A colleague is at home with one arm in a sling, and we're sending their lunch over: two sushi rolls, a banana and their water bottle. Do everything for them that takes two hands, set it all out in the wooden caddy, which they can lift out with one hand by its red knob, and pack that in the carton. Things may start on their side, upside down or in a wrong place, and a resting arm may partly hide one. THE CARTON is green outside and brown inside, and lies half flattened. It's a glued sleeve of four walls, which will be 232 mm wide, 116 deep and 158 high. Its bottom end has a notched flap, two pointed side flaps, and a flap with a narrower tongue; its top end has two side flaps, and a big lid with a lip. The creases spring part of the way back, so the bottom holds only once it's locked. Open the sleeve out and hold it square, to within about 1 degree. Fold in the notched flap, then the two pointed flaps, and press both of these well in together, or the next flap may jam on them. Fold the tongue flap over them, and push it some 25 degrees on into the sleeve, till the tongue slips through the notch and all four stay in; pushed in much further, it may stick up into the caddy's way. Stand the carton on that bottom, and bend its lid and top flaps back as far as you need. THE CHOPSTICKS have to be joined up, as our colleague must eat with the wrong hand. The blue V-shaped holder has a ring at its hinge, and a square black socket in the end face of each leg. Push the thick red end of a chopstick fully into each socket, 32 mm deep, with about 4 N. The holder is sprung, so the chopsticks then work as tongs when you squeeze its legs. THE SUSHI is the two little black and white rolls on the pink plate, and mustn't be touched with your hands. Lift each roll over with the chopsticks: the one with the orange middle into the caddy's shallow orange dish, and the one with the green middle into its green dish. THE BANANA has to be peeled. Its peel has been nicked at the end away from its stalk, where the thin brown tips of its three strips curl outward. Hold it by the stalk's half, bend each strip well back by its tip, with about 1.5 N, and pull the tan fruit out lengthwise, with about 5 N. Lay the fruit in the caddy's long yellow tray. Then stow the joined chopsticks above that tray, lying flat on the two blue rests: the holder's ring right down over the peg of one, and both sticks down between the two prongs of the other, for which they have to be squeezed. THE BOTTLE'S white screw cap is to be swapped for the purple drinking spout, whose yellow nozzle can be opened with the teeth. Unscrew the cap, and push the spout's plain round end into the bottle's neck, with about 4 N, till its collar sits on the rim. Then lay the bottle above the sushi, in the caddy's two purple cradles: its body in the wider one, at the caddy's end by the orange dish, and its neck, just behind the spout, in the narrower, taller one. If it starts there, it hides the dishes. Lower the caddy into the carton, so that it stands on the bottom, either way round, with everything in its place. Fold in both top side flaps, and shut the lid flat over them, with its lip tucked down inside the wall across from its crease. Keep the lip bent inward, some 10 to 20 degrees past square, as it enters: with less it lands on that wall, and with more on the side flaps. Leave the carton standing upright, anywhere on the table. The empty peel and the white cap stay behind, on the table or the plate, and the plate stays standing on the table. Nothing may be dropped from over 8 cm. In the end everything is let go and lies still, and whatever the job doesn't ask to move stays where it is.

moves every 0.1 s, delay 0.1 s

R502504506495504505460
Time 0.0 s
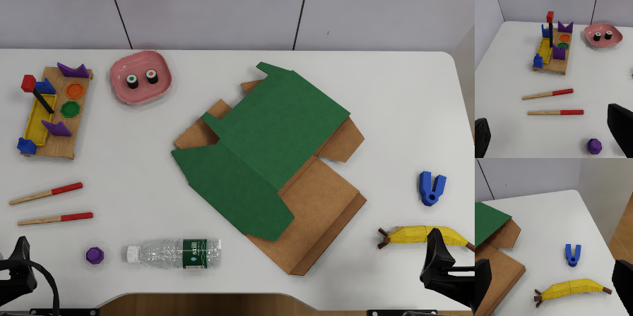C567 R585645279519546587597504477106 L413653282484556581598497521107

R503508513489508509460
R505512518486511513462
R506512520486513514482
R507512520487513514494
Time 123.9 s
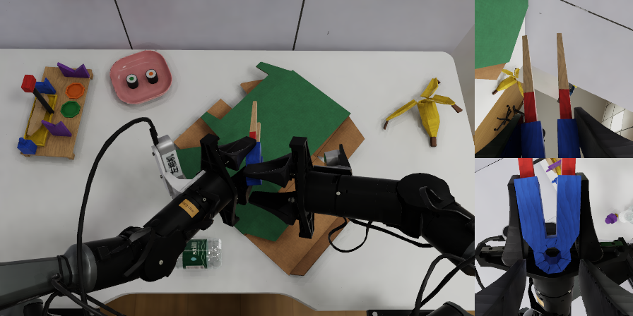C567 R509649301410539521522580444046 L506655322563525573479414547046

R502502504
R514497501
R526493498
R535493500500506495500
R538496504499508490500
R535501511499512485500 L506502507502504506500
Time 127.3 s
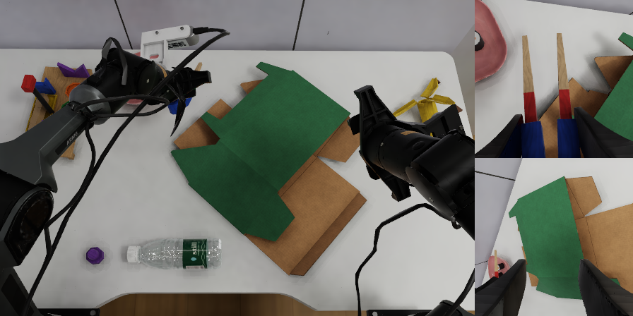C567 R549645319493584553541551424046 L472682367519590539597477505046

R498498505 L472507506496502510500
R499498506 L477506504497501508500
R499498506 L479505503497501507500
R498498505 L480504503497501507500
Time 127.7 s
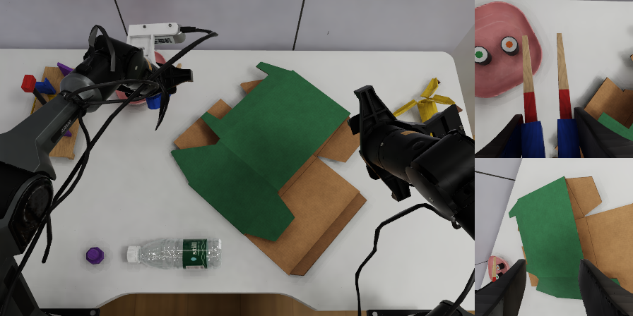C567 R549645319493584553541551424046 L463684369511593536599487503046

R498497505 L482504503497501506500
R498498505 L484503502497500505500
R499498506 L487503502498500504500
R499498506 L489503501498500503500
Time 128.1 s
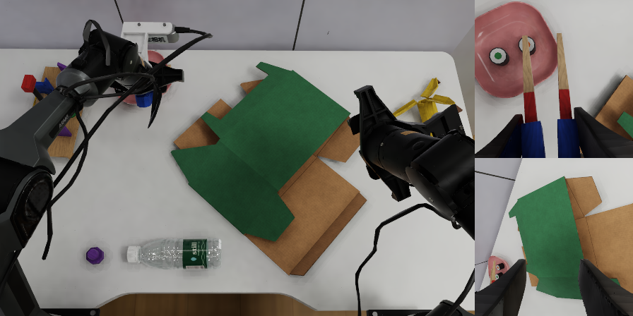C567 R549645319493584553541551424046 L458685370506594534600493501046

R499498505 L490503501498500503500
R498498505 L490503501498500503500
R498498505 L491503501498500503500
R498498505 L493502501
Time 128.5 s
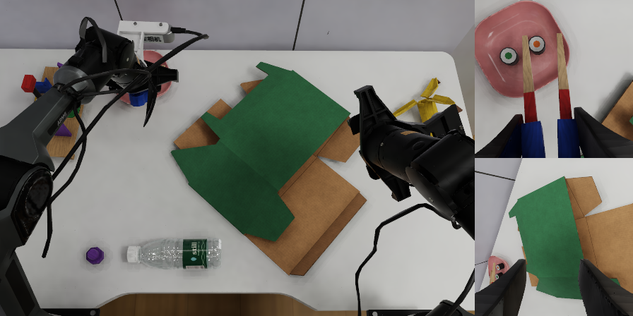C567 R549645319493584553541551424046 L455685371503595532600496501046

R499497506 L496502501
R499498506 L498502500
R499498505
R498497505
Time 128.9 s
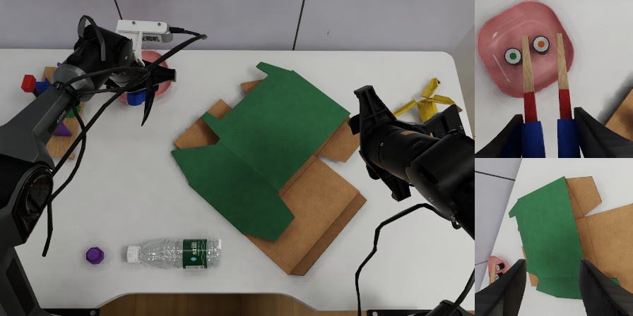C567 R549645319493584553541551424046 L454686371502595532600498500046

R498498505
R498498506
R499498506
R499498505
R498498505
R498498505
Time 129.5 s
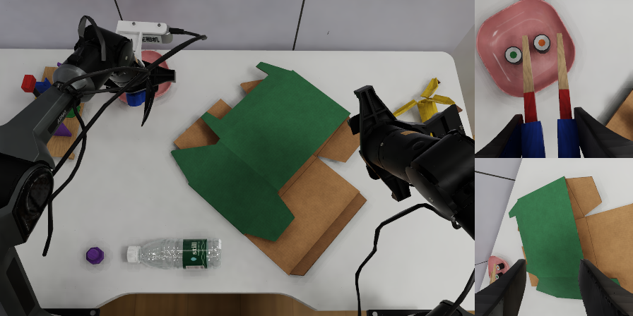C567 R549645319493584553541551424046 L454686371502595531600498500046

R499498506
R499497506
R498497505
R498498505
R498498505
R499498506
R499498506
R498497505
R498497505
R498498505
R499498506
R499498506
R498498505
R498498505
R498498505 L500506500501499500500
R499498506 L499512501
R499497506 L499512501
R498498505 L500513501
R498498505 L501513501
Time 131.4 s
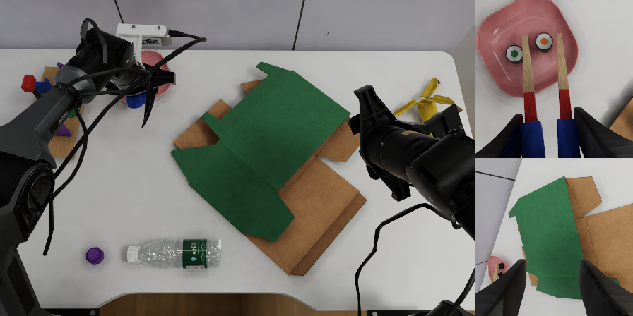C567 R549645319493584553541551424046 L453689371501595531600498501046

R498498505 L501513501
R499498506 L501510501
R499498506 L501509501
R498498505 L501509501
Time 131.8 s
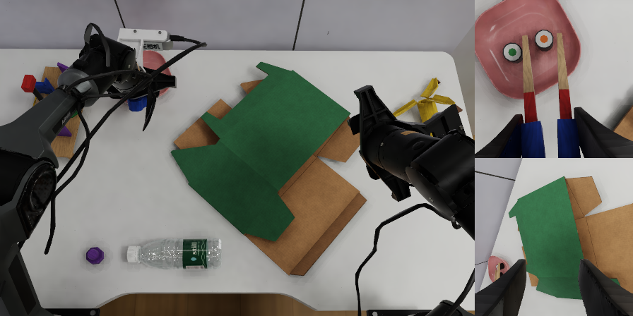C567 R549645319493584553541551424046 L453692371501595531600498501046

R498498505 L501510500
R498498505 L501511500
R499498506 L501508500
R499498506 L501505501
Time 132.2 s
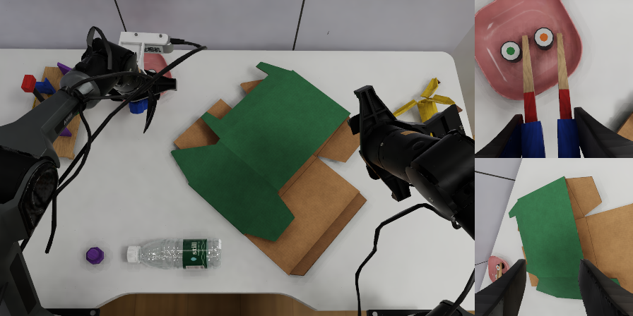C567 R549645319493584553541551424046 L453694371501595531600498501046

R498498505 L501503501
R498498505 L501502501
R498498505 L501502500
R499498506 L501502500
R499498506 L500502500
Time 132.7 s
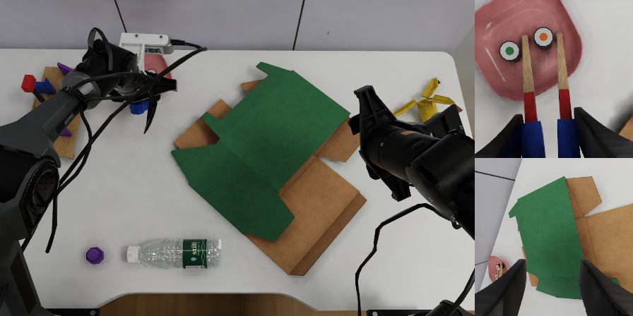C567 R549645319493584553541551424046 L453694371501595532600498501046

R498498505
R498498505
R498498505
R499497506
R499498506
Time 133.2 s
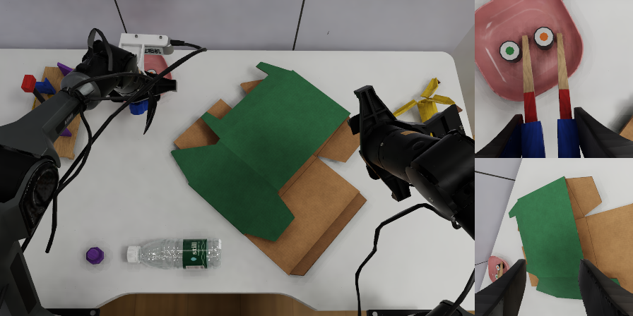C567 R549645319493584553541551424046 L453695371501595532600498501046

R498498505
R498498505
R498498505
R499498506
R499498506
R498498505
R498498505
R498497505
R499498506
R499498506
R498498505
R498498505
R498498505
R499498506 L501500500501500500493
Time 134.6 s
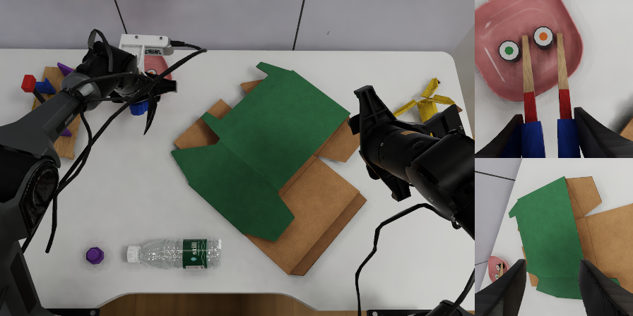C567 R549645319493584553541551424046 L453695371501595532600498501046

R499498505 L500500500501500500493
R498497505 L500499500501500500495
R498498505 L500498501
R499498506 L500498501
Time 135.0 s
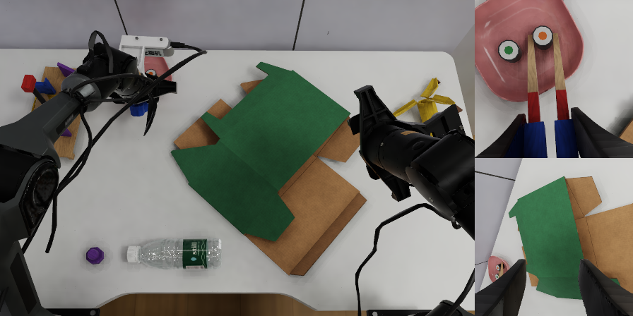C567 R549645319493584553541551424046 L453696371501595532600498501040

R499498506 L500498500
R498498505 L500498500
R498498505 L500498501
R498498505 L500498500
R499498506 L501497500
R499498506 L501498500
R498497505 L500498500
R498498505 L500497501
R498498505 L500497501
R498498506 L500497501
R499498506 L500497501
R499497506 L500498500
R498498505 L500497501
R498498505 L500498501
R498498505 L500498501
R499498506 L500498500
R499498506 L500498500
R499498505 L500498501
R498498505 L500498501
R498498505 L500498500
R498498505 L500498500
R498498506 L500498501
R499498506 L499498501
R499498505 L500498500
R498498505 L500498500
R498498505 L500498500
R498498505 L500498501
R499498506 L500498501
R499498506 L500498501
R498497505 L500498500
R498497505 L500498500
R498498505 L500487500
R499498506 L500477500
R499498506 L494470499500499500500
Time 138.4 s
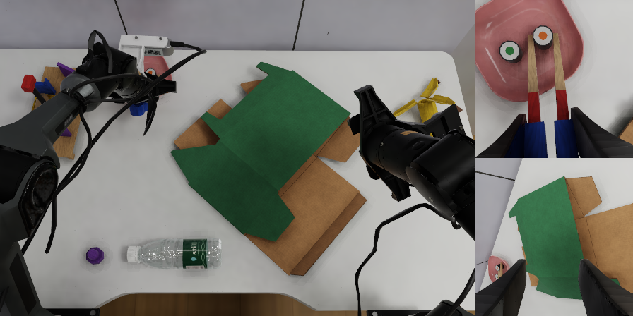C567 R549645318493584553541551424046 L453694371501594533600498501040

R498498505 L490467499500498500500
R498498505 L478474496499495499500
R498498505 L467481494499493499500
R499498506 L467488494498493499500
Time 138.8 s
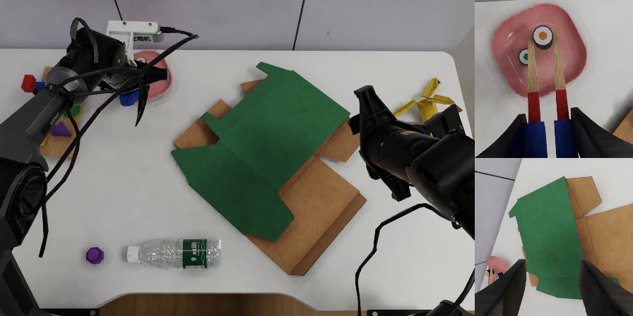C567 R549645318493584553541551424046 L446684372499594535600498506040

R499498506 L467492486498492499500
R498498506 L467494479497490499500
R498498505 L472496478497491499500
R498497505 L472497476498489499500
